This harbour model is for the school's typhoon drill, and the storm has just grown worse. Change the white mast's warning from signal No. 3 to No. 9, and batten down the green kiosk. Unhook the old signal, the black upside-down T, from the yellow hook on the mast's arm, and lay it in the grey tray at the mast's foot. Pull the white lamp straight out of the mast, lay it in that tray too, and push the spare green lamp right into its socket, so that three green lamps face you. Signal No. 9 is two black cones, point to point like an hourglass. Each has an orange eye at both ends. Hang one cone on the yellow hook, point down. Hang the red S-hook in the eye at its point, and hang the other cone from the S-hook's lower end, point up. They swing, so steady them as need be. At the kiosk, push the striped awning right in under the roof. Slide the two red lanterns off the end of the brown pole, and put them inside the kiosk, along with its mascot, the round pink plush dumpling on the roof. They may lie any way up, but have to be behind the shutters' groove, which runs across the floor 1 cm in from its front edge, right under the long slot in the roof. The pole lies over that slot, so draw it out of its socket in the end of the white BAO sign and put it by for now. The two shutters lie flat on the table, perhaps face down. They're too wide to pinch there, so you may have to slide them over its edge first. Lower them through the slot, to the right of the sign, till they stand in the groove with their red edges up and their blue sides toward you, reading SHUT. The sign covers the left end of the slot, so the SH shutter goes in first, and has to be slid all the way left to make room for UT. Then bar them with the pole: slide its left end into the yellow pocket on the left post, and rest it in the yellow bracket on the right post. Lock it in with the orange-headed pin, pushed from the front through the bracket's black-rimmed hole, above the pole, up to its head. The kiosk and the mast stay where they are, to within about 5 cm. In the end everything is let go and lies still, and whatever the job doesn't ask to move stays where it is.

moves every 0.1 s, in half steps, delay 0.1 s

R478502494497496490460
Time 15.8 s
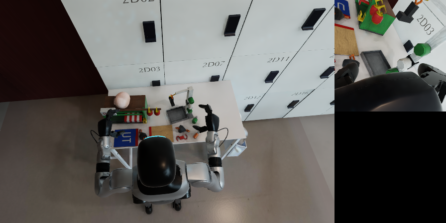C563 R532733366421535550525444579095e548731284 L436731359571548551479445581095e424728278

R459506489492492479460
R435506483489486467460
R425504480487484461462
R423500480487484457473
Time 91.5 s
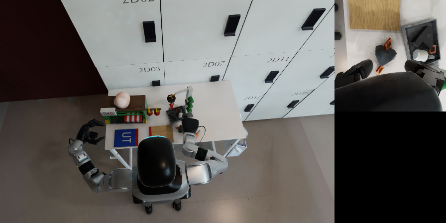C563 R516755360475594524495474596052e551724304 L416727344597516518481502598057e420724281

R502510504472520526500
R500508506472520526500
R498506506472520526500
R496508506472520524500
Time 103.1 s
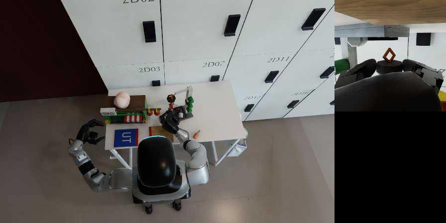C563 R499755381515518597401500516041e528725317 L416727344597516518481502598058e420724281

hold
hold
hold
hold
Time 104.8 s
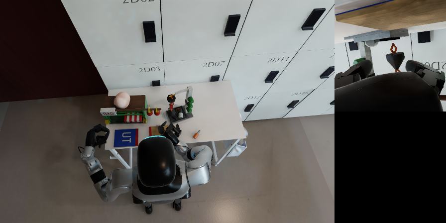C563 R502755362519522595404483524056e536727313 L424728342587513548452497588000e432732272

R559490491504514524505 L532506501508476503500
R567492495502512524505e536512453 L534510501508476503500
R581496497500516526505e541512443 L540512501508474501500
R578488502504516526505 L544510504512476501500
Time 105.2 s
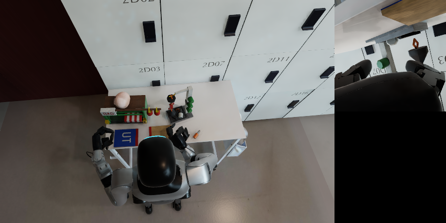C563 R515755360525526593410470533056e542729306 L429730342578510562438493578000e443735268

R576480506506518529505 L548510506514476501500
R550486504503514518505e518500477 L534506505510486501500e543502487
R520490502501506510505e509500489 L522500504506496502500e509498489
R498494502e502500496 L512498503e489496489
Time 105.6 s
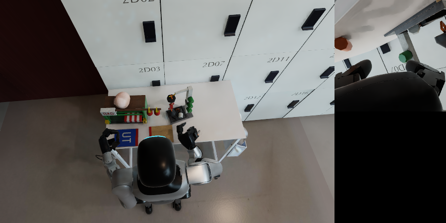C563 R525753361531528591418460541056e546730300 L433731343569508572429488570000e451736266

R518494497501502508500 L524504502506494497500
R520496496501502508500e509498487 L524504502504494496500e515498489
R514498497500502506500e507500491 L520504502e503496488
Re502500498 L512500501e485496489
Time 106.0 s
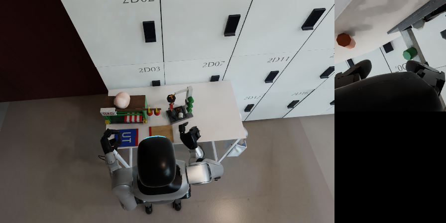C563 R528753361532529590420457542056e547729298 L435732343567507574427487567000e452736264

R525488494499510510500 L532508507510490495500
R525488492499508510500e515494487 L532508507511492493500e523498492
R517490493499506508500e509496489 L526506504506496497500e509498493
R500496498e502500496 L512502501e485496491
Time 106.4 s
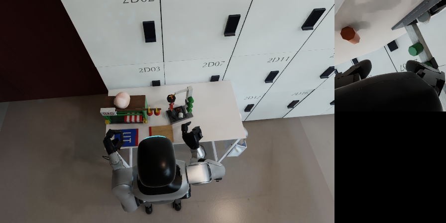C563 R531752360535531589424454546056e549729297 L437733344563503578423485563000e453735263

R498496498e500500498 L512500501e485496491
R525488494501508508500 L530510506509490493500
R525488494501508508500e513494487 L532510505509490493500e520500496
R520488496501508508500 L526508504506494497500
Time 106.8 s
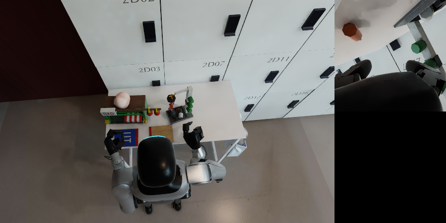C563 R534751359537532587427452549056e550728296 L440734344559498580420486559000e452735262

R508494499e504498494 L514502501e492498495
R504496498e504498494 L510504501e488498495
Re502500496 L508502501e482496495
R521486494498506506500 L521516512509488493500
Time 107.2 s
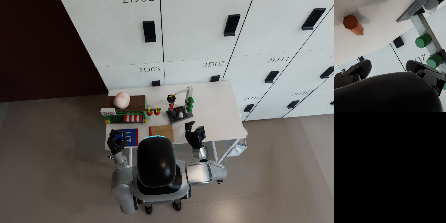C563 R535750359538532587429451550056e551728295 L440734344559498581420483558000e452735262

R521486494498506504500e517490491 L521516512509488493500e513504509
R510488497e510494495 L519512508506494497500e500502504
R498494500e500500498 L510502501e478498498
R520482496500506504500 L523514514511490493500
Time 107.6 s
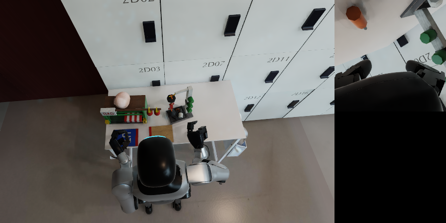C563 R538749359540534585431450553056e553727294 L442736346554494584417483552000e452735263

R520484496500506504500e515490491 L523514514509490493500e511506515
R510488495e509494493 L519512508506494495500e499504510
R500494498e500500496 L512502501e480498498
R512484497500502502500 L512518523507490491500
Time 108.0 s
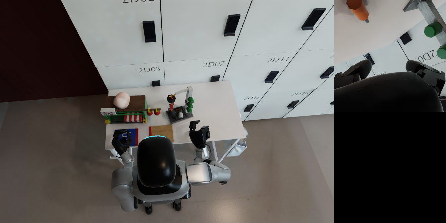C563 R541747359542535583434449555056e554725294 L444738347549489587413483547000e452736265

R512486497e512490495 L512518523507490491500e506508531
R506490497e508494497 L511516513502494494500e497504518
R514484495500504504500 L510526523505488492500
R514486495e511490493 L512520523507488491500e507508535
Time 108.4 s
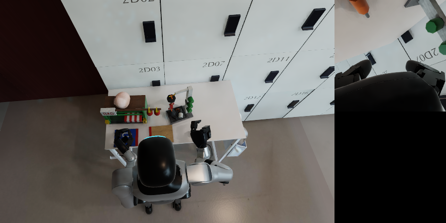C563 R543745358543537582435449557056e556724293 L444741351542484590409485540000e452737270

R518480495500506504500 L499528536501482490500
R508486497e509494493 L494516522498488496500e498504528
R512480495500502500500 L489522535497484492500
R514478495500502500500 L489518537497486494500
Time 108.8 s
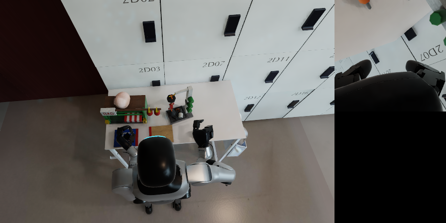C563 R546743358545538580438449559056e558722292 L443745357532482593405489531000e453738277

R514476495500502500500 L490516545494488496500
R508480495500502502500 L496510544496494498500
R508480495 L502506544
R506482495500502500500e507494483 L505504543
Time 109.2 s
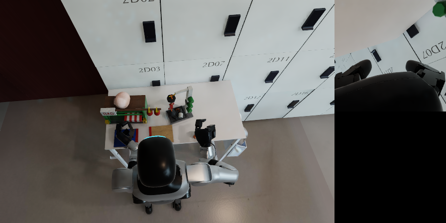C563 R548740357546540579439449561056e560720291 L441746365527482595404491526000e453738285

R506484495e505496482 L505504539
R504482498 L506504531
R500486502 L506504527
R500492500 L506502523
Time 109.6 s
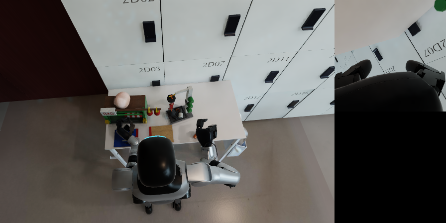C563 R549739356547540579440450562056e561719290 L440747371527483595404492526000e453737292

R500494500 L508500521
R500494500 L508498519
R500496498e497506488 L508496519
R498496498e497506486 L508496519
